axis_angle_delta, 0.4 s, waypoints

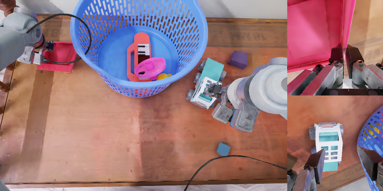R 390 -260 218, 32 7 -94, 33 93 18, 52. L 660 368 65, 37 13 -92, 12 98 18, 5. Camera 144 2 865, 35 -5 -93, -1 -100 5

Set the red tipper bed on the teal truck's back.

right position: 0.0 0.0 -0.1; rotation: -0.13 0.89 0.43 0.1; gripper: 5.0
left position: -9.4 -4.6 1.8; rotation: 0.59 0.73 0.35 4.0; gripper: 0.0
